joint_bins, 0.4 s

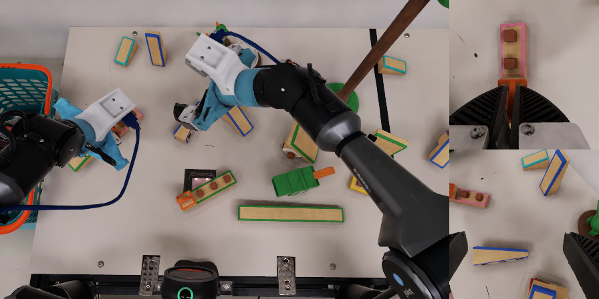R joints 28 106 -81 39 35 -55, 402 37 139, 36 62 -70, 86 -50 0, 94. L joints -17 88 -52 12 38 23, 336 229 58, 38 3 -93, -66 -69 -29, 6. Camera 117 -22 690, 28 1 -96, 1 -100 0

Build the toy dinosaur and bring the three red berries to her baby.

128 128 128 128 128 128 255 131 128 127 126 128 133 0
